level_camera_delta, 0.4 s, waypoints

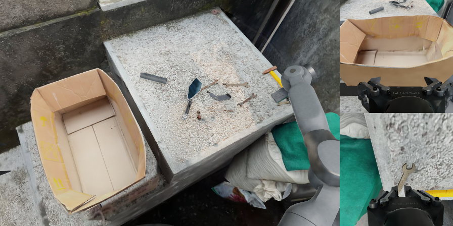R 638 857 541, 46 86 23, -42 -1 91, 15. L -502 784 221, 69 64 33, 43 0 -90, 101. Camera 1103, 7 88 47, 100 -7 0

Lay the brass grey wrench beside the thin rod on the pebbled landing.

R449461483499500501485 L500500500500500500501
